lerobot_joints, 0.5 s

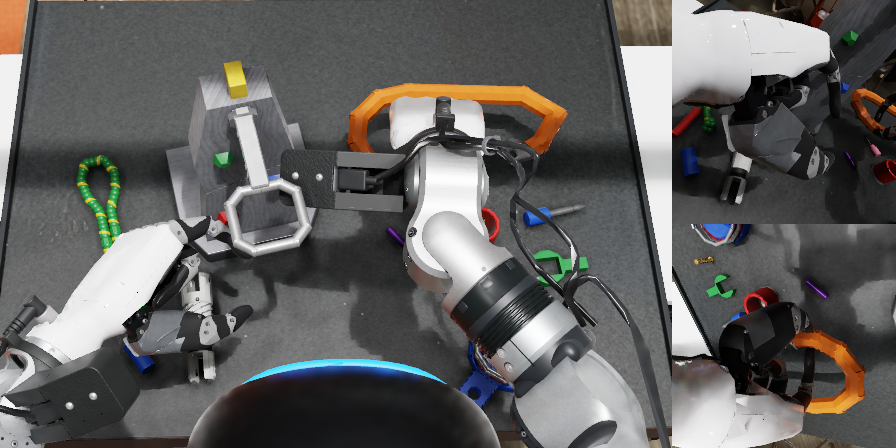R joints -56 -16 38 26 -53 43 45, 412 -70 76, 1 14 -99, 99 -11 -1, 16, tips 5 85 181, -5 118 178, -14 82 116, -32 84 115, -51 89 116. L joints 2 30 1 -8 9 -13 -26, 286 68 131, 13 -90 -41, -97 -3 -25, 38, tips -3 -70 185, -12 -126 180, -21 -81 116, -38 -83 114, -56 -87 113. Camera 2 17 861, 42 -3 -91, -1 -100 3
{"right_j1.pos": -56.2, "right_j2.pos": -15.6, "right_j3.pos": 38.4, "right_j4.pos": 25.8, "right_j5.pos": -52.6, "right_j6.pos": 43.4, "right_j7.pos": 44.8, "right_grip.pos": 17, "right_thumb_x.pos": 5.2, "right_thumb_y.pos": 84.7, "right_thumb_z.pos": 180.8, "right_index_x.pos": -5.3, "right_index_y.pos": 118.5, "right_index_z.pos": 177.6, "right_middle_x.pos": -14.5, "right_middle_y.pos": 81.6, "right_middle_z.pos": 115.9, "right_ring_x.pos": -32.0, "right_ring_y.pos": 83.7, "right_ring_z.pos": 114.9, "right_little_x.pos": -50.6, "right_little_y.pos": 88.6, "right_little_z.pos": 116.1, "left_j1.pos": 1.5, "left_j2.pos": 30.4, "left_j3.pos": 1.1, "left_j4.pos": -8.0, "left_j5.pos": 9.5, "left_j6.pos": -12.7, "left_j7.pos": -26.0, "left_grip.pos": 40, "left_thumb_x.pos": -2.7, "left_thumb_y.pos": -70.3, "left_thumb_z.pos": 184.5, "left_index_x.pos": -12.0, "left_index_y.pos": -126.4, "left_index_z.pos": 179.9, "left_middle_x.pos": -20.9, "left_middle_y.pos": -81.1, "left_middle_z.pos": 115.9, "left_ring_x.pos": -37.7, "left_ring_y.pos": -82.6, "left_ring_z.pos": 113.7, "left_little_x.pos": -55.7, "left_little_y.pos": -87.2, "left_little_z.pos": 112.7}

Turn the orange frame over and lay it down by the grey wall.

{"right_j1.pos": -50.4, "right_j2.pos": -23.0, "right_j3.pos": 34.4, "right_j4.pos": 9.6, "right_j5.pos": -51.6, "right_j6.pos": 47.0, "right_j7.pos": 51.7, "right_grip.pos": 0, "right_thumb_x.pos": 5.2, "right_thumb_y.pos": 84.7, "right_thumb_z.pos": 180.8, "right_index_x.pos": -5.3, "right_index_y.pos": 118.3, "right_index_z.pos": 177.6, "right_middle_x.pos": -14.4, "right_middle_y.pos": 81.7, "right_middle_z.pos": 115.7, "right_ring_x.pos": -32.0, "right_ring_y.pos": 83.7, "right_ring_z.pos": 114.9, "right_little_x.pos": -50.6, "right_little_y.pos": 88.6, "right_little_z.pos": 116.1, "left_j1.pos": 1.5, "left_j2.pos": 30.4, "left_j3.pos": 1.1, "left_j4.pos": -8.0, "left_j5.pos": 9.5, "left_j6.pos": -12.7, "left_j7.pos": -26.0, "left_grip.pos": 46, "left_thumb_x.pos": -2.7, "left_thumb_y.pos": -70.6, "left_thumb_z.pos": 184.5, "left_index_x.pos": -12.1, "left_index_y.pos": -125.8, "left_index_z.pos": 179.8, "left_middle_x.pos": -20.9, "left_middle_y.pos": -81.1, "left_middle_z.pos": 115.9, "left_ring_x.pos": -37.7, "left_ring_y.pos": -82.6, "left_ring_z.pos": 113.7, "left_little_x.pos": -55.7, "left_little_y.pos": -87.2, "left_little_z.pos": 112.7}
